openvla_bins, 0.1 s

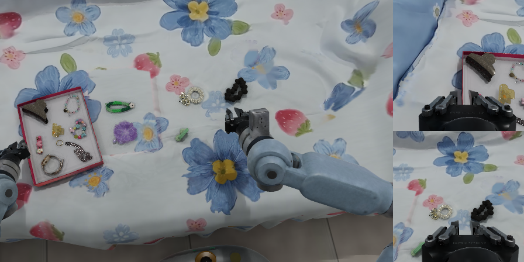R 100 -60 984, -19 -42 89, 98 -13 14, 21. L -541 34 1051, -25 -37 89, 93 -35 12, 21. Camera 1110, 0 -33 -95

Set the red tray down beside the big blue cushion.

128 128 128 128 128 128 54 134 134 118 128 128 128 53
